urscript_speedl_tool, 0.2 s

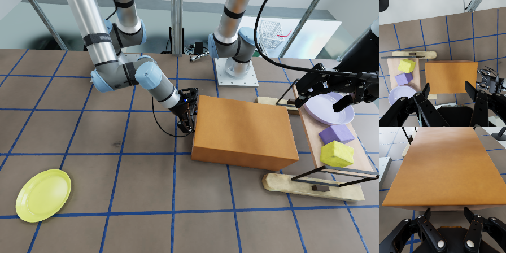R 56 595 366, 52 85 -6, -12 0 -99, 88. L 311 283 228, 0 100 1, -99 0 11, 88. Camera 708, 5 86 50, 100 -6 0

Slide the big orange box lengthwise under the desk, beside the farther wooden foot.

speedl(in_tool([0.167, 0.002, 0.105, 0.01, 0.05, 0.02]), a=5) # right
rq_move(0) # right
speedl(in_tool([0.000, 0.000, 0.000, 0.00, 0.00, 0.00]), a=5) # left
rq_move(0) # left
